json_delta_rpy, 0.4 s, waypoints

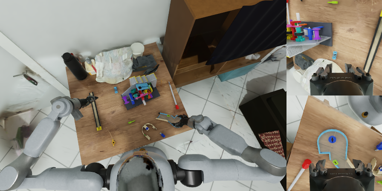R 316 -274 56, 30 40 -86, -68 72 11, 76. L 461 287 255, 43 -33 -84, -31 82 -48, 36. Camera 78 -21 1264, 36 -2 -93, -8 -100 -1

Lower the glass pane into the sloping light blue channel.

{"right": {"position": {"x": 13.5, "y": 16.5, "z": -37.9}, "rotation": {"roll": 0.2, "pitch": -0.4, "yaw": 0.2}, "grip": 0.75}, "left": {"grip": 0.36}}
